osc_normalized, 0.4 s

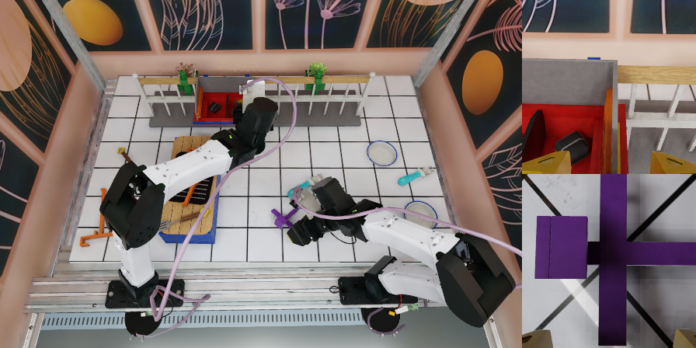R 164 -107 41, 16 55 -82, 70 -65 -30, 59. L 448 15 232, 95 0 -32, 0 -100 1, 34. Camera -164 1 945, 48 0 -88, -1 -100 0

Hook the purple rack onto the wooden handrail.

[-0.031, 0.001, -0.060, -0.031, 0.041, 0.014, -0.24, 0.000, 0.000, 0.000, 0.000, 0.000, 0.000, 0.24]
